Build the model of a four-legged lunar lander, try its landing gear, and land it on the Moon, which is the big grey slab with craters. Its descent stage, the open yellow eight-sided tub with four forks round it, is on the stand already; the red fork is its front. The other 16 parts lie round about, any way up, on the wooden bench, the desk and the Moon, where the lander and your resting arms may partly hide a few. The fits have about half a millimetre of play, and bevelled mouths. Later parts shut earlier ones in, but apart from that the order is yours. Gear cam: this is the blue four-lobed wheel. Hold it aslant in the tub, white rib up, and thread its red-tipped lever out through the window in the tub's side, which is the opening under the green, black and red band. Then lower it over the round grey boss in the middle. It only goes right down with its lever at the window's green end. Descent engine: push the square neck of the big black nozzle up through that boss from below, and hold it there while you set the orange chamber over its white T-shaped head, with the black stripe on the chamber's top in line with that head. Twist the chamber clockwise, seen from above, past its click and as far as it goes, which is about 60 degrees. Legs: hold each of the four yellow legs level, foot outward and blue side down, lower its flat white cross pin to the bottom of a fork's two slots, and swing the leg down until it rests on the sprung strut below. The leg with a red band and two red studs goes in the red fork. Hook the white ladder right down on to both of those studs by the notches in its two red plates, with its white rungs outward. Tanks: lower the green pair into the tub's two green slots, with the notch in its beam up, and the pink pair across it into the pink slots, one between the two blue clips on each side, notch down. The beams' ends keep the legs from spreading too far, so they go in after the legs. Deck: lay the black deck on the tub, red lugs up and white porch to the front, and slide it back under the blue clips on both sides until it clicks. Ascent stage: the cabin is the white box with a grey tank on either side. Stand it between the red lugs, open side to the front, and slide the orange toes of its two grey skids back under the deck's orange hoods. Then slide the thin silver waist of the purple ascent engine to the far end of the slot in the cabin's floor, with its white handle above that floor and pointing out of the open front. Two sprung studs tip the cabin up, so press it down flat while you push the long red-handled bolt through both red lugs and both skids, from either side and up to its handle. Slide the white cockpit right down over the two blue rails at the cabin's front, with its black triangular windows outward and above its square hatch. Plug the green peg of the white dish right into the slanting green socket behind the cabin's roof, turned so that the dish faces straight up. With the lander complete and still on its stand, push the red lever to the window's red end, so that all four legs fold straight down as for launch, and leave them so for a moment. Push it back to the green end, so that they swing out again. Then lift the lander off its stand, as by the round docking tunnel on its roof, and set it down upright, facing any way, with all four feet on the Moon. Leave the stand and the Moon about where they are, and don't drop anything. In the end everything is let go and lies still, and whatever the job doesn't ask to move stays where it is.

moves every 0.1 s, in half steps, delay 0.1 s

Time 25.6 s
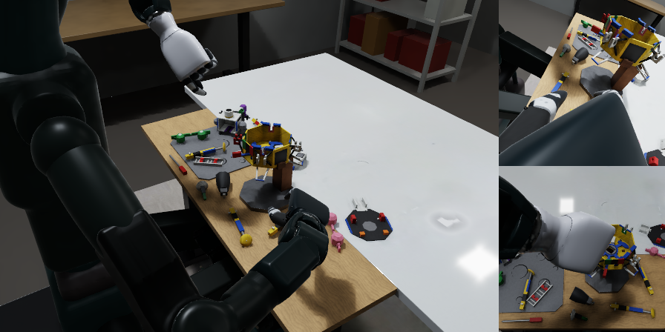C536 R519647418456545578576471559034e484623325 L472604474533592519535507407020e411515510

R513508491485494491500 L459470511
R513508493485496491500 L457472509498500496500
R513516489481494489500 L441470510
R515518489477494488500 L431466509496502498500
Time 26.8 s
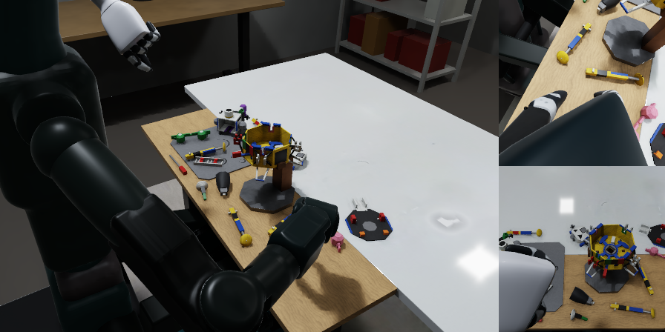C536 R525659411461579548564486575034e494615329 L444591476537592512530500405020e373516520

R524526506471490480500e534478533
R527518512472490476500
R531516518474492474500
R512508523487492485500
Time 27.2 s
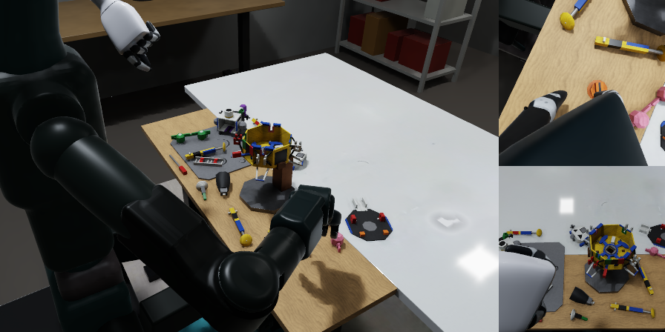C536 R530667409473593525559495581034e499612334 L444591476537592512530500405020e373516520

R506506529491492487500
R512510523485494483500e522490532
R508510527487494485500e522488532
R512496525493494487500
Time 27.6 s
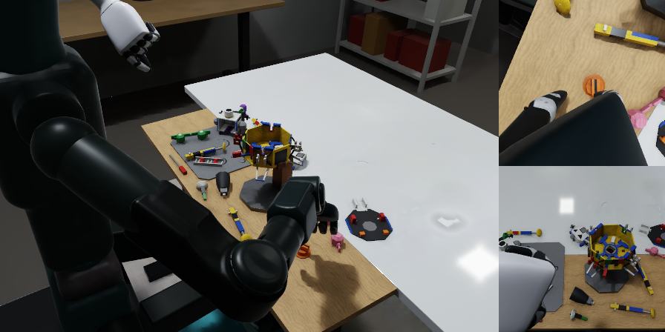C536 R531671412481597514555499583034e502612339 L443591476536592511530500405020e373516520

R510496521499496492500
R503508514496496494500
R501514510496498496500
R499514512496498496500
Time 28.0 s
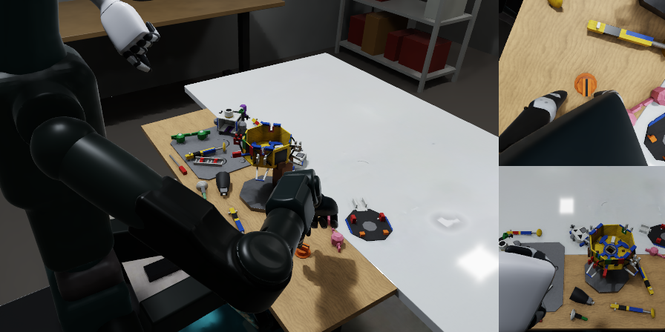C536 R533671415486598511553498585034e503612342 L443591476536592511530500405020e373516520

R501512510e507496513
R499508508e507492509
R506496506
R506494506
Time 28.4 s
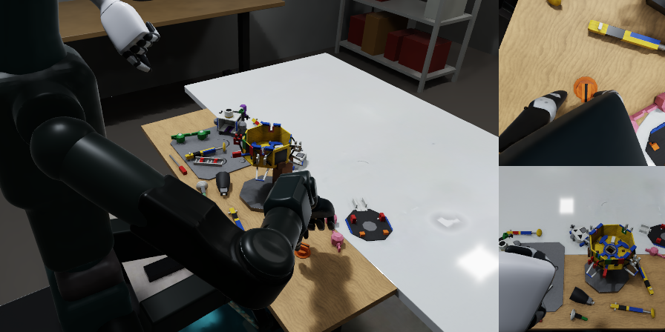C536 R532674416488599508552499586034e504612344 L443591476536592511530500405020e373516520

R504498504
hold
hold
hold
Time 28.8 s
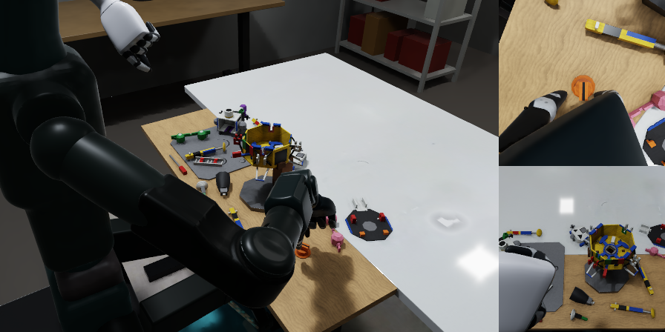C536 R533673416488599509552499585034e504612344 L443591476536592511530500405020e373516520

hold
R500506500500498498500
R500510500500496498500
R498516500498494500500
R498520500498492500500
R496518500500494500500
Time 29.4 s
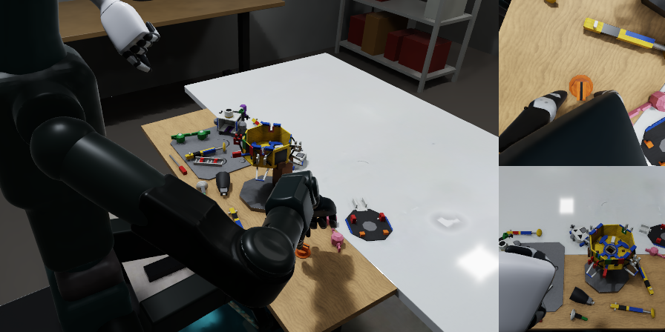C536 R534674417489599509550498586034e504612345 L443591476536592511530500405020e373516520

R496516500e504494502
R494520498e504492502
R500514498
R506506502
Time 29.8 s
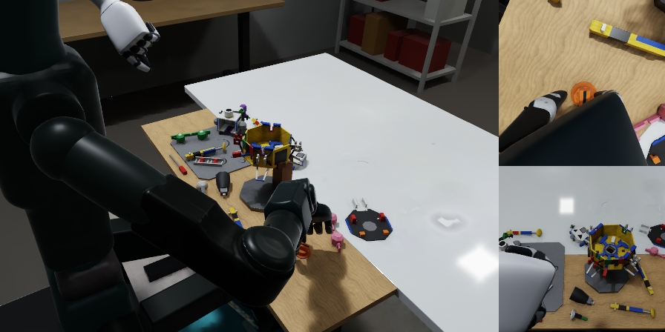C536 R532679417487599509548498588034e505612345 L443591476536592511530500405020e373516520

R502506500
R500504498
hold
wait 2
R500502500498498498469
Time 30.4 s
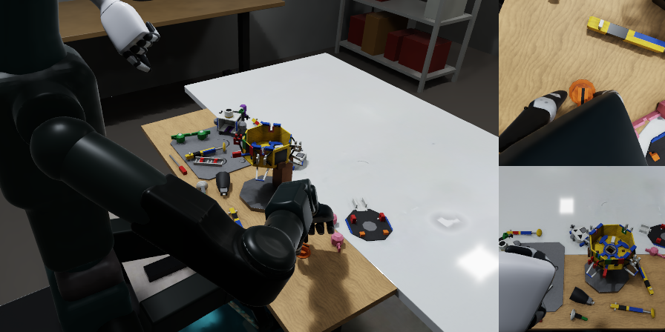C536 R533679417488599509549498587034e505612345 L443591476536592511530500405020e373516520

R500502500498498500469
R498502502500500500495
R498502500500500500495
R498502500500500500495
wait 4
R500474500
R500448500
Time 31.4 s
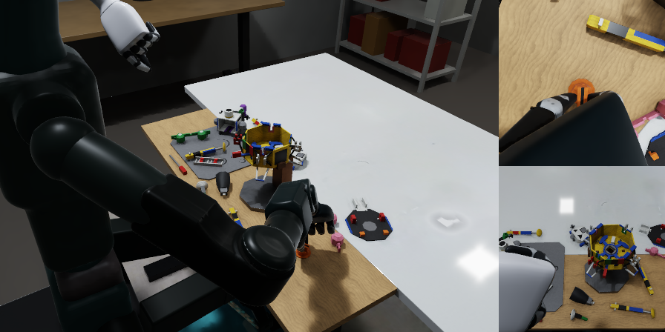C536 R532679417489599509548498588012e505611346 L443591476536592511530500405020e373516520

R523420514496494500495
R554404526494492498495
R575394548498494494495
R580394560501498490495e539428565
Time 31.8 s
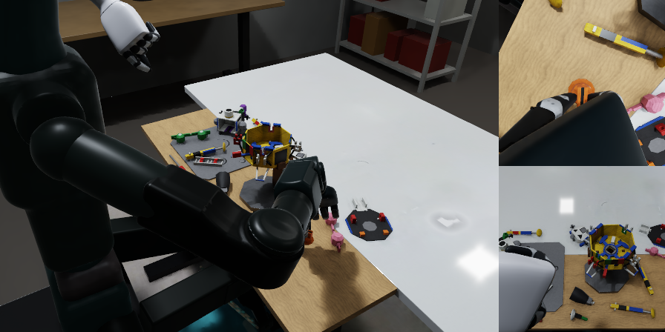C536 R536667419486599504545503589012e509605349 L443591476536592511530500405020e373516520

R571396573503500488495e535428571
R568390581507500486495
R558388588509500487495
R548398588507500486495
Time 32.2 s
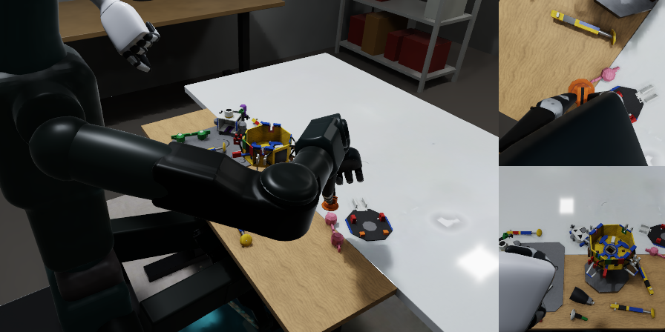C536 R550650430493600505546499589012e514594361 L443591476536592511530500405020e373516520

R535402597509498489495
R527402600509498489495e508434583
R516404603509498489495e502430584
R514396609511498487495
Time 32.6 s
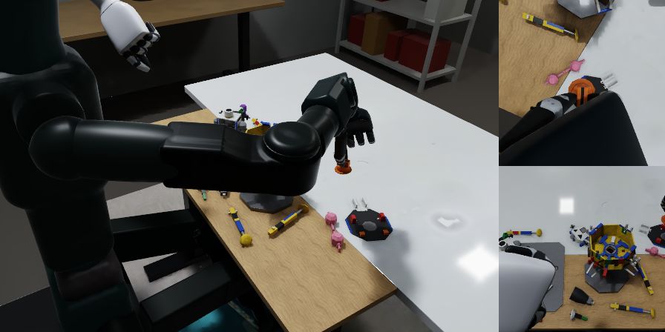C536 R557635445499600508547493588012e516585376 L443591476536592511530500405020e373516520

R502398614511498487495
R489412616509498489495
R478432603507498492495
R473448590506498494495
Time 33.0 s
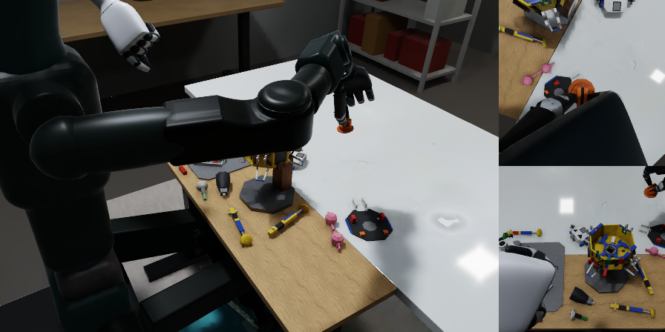C536 R558618464507599514547484587012e515576391 L443591476536592511530500405021e373516520

R474458580504498494495e477464564
R482472553e483468543
R474470556
R469472566506500498495
